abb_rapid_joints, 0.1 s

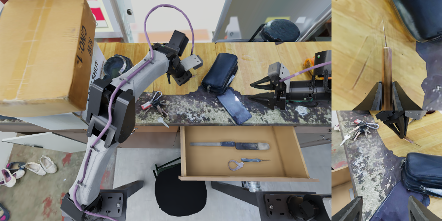R joints 2 93 62 -30 -49 -52, 359 -201 352, 30 77 -57, 93 -38 -2, 47. L joints -29 148 129 -45 18 28, 497 6 227, 21 -47 -86, -88 -48 4, 11. Camera 110 90 797, 37 1 -93, 1 -100 -1
T_ROB_R: MoveAbsJ [1.9,92.7,61.9,-29.8,-49.1,-51.7], vmax, fine, tool0;
T_ROB_R: g_MoveTo 46.8;
T_ROB_L: MoveAbsJ [-29.0,148.4,129.0,-45.2,17.9,27.8], vmax, fine, tool0;
T_ROB_L: g_MoveTo 10.6;

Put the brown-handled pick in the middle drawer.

T_ROB_R: g_MoveTo 48.0;
T_ROB_L: MoveAbsJ [-31.3,135.2,124.3,-45.6,18.0,27.7], vmax, fine, tool0;
T_ROB_L: g_MoveTo 3.9;
